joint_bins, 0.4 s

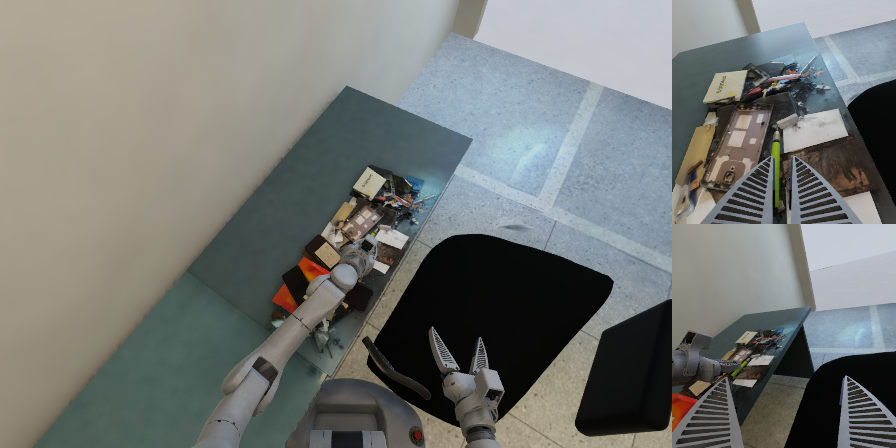R joints -123 15 14 -167 20 -30 11, 344 -274 229, 92 -1 -38, -12 -95 -27, 119. L joints 18 7 44 -79 -20 51 8, 699 -78 52, 70 -31 -65, -55 -81 -20, 17. Camera 73 11 1279, 50 2 -87, 1 -100 -1

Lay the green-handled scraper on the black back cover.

128 128 128 128 128 128 128 252 114 124 122 162 120 113 107 38
